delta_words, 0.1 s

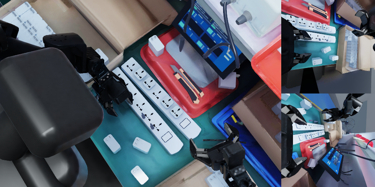R 193 1032 179, -38 38 85, 91 0 40, 107. L -61 1071 258, 36 83 -42, -77 1 -64, 52. Camera 1200, 0 96 27, 100 0 0

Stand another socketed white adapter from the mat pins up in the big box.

R right 0 tipaway 0 L left 16 down 5 near 34 tipnear 2 tipright 1 open 2
